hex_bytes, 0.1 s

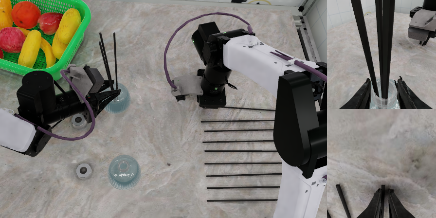R 177 695 375, 3 100 0, 0 0 100, 8. L -69 633 372, 82 21 53, 54 -1 -84, 29. Camera 708, 8 89 45, 100 -9 0

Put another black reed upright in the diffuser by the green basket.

800800800800800800FFF800800800800800800CCD
